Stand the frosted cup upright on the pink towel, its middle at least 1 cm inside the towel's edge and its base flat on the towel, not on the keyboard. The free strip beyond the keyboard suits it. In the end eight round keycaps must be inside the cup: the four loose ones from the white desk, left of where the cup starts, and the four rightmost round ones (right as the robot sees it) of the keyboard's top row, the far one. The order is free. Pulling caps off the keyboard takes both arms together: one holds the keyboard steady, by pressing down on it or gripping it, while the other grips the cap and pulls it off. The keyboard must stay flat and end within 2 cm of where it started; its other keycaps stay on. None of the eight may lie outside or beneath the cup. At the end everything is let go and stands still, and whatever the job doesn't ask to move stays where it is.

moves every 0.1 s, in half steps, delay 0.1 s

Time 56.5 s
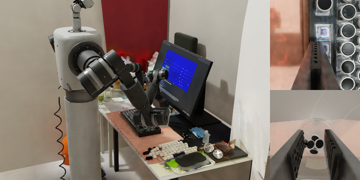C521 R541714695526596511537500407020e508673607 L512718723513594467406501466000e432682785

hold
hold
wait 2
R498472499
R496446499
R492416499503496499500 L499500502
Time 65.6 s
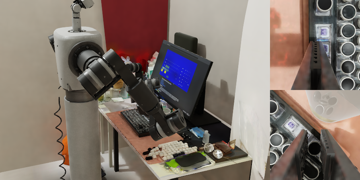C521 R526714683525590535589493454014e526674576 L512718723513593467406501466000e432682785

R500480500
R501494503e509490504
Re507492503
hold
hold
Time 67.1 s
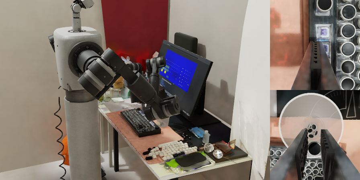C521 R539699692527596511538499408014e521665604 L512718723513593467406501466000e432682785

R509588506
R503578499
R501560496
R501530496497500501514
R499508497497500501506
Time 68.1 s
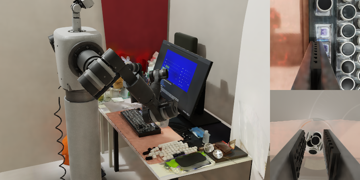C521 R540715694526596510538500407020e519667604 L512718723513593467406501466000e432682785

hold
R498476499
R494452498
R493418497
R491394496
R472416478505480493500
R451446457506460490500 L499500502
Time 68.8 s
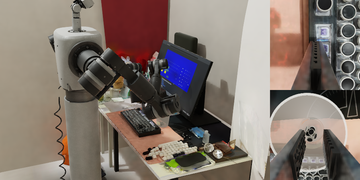C521 R536694692527595514544501410020e523665601 L512718723513593467406501466000e432682785

R449500439505446487500
R452536438506436485500
R478578448504436484500
R501606464504438484500
R509588471499466491500
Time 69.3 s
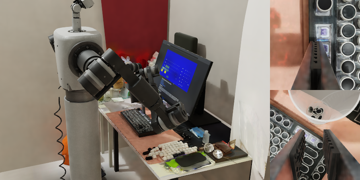C521 R527706681526590535586495450020e528670581 L512718723513593467406501466000e432682785

R512562481497490497500
R503530497
R500510496
hold
hold
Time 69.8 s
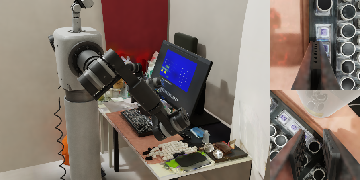C521 R528713679526590536588493454020e529673572 L512718723513593467406501466000e432682785

R498510499
R499520497
R499520497
R499516497
R501508498
Re507494499
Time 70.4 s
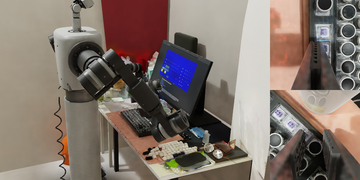C521 R528717678526590536588493454020e528674571 L512718723513593467406501466000e432682785

hold
hold
hold
hold
R498500499499500502488
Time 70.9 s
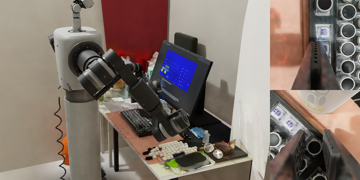C521 R528717678526590536589493454020e529673571 L512718723513593467406501466000e432682785

R500500500499500502488
R500490500500500500494
R498480499500502500494
R497472501500500500494
R496468500e520478508
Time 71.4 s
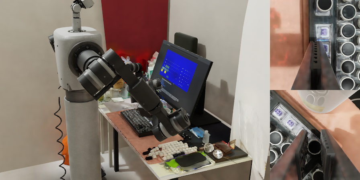C521 R528715677526590535588493454014e530672571 L512718723513593467406501466000e432682785

R497480501e516482504
R502494501
hold
hold
R491474496499512504490
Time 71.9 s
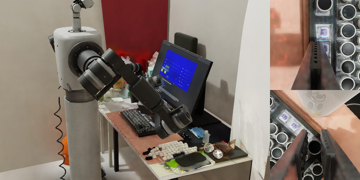C521 R528712678526590535588493454014e531669575 L512718723513593467406501466000e432682785

R483450493498522506490
R494434515499536508490
R506426528497552512490
R536438562499562514490
R565454591498568516490
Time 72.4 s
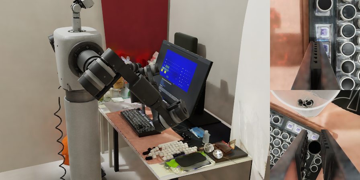C521 R531698681529594520561498421014e528667588 L512718723513593467406501466000e432682785

R554496575497550514490
R534532555498532510490
R518568524498516506490 L500502500
R505586509
R500576500
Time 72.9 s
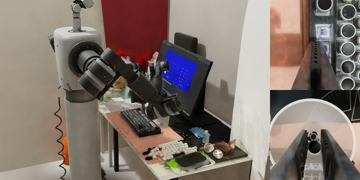C521 R541707694526596511537501407014e523664604 L512718723513593467406501466000e432682785

R501560498
R501530498499500502514
R499508497499500502506
hold
hold
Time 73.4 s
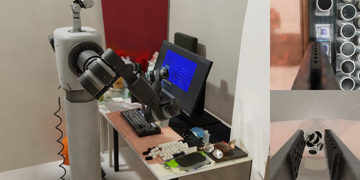C521 R540715694525596511537500407020e520667602 L512718723513593467406501466000e432682785

hold
hold
hold
hold
R498478499 L499476502
R496456499 L499450502
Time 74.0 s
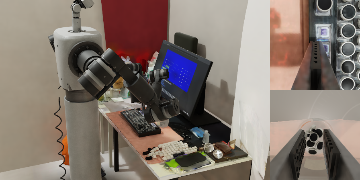C521 R540714693525596510537500407020e521666603 L511718723512594467406500466000e433681787

R494424498 L489424522500502504540
R493400497 L475410542499504508540
R501414475501500498540 L479428541499502504540
R508436447501500498540 L484454535499500502540
R515464420503500499540 L493478529502500501529e514376626
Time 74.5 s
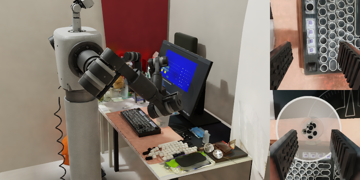C521 R539694687525596510538500407057e526662601 L505700726505592462405493468070e437671796

R520482402501502498522 L499496540509500499510e502456539
R518494421498502499507 L500500504
R514496448
R506498474
R503502493
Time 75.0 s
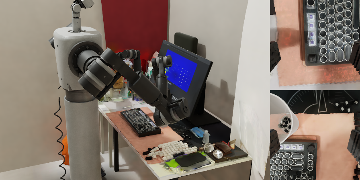C521 R542690670526596510537500407079e531664590 L505700731506594466405494468080e439658810

hold
hold
hold
hold
hold
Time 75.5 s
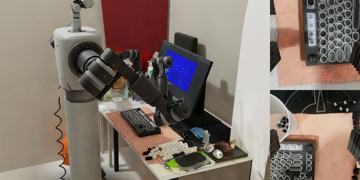C521 R542691670526596510537500407079e532664589 L505700731506594466405494468080e439658810

hold
hold
hold
hold
hold
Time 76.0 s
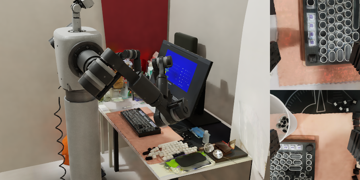C521 R542691670526596510537500407079e531664589 L505700731506594466405494468080e439658810

hold
hold
hold
hold
hold
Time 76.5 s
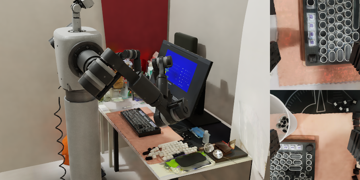C521 R542691670526596510537500407079e531664589 L505700731506594466405494468080e439658810

done
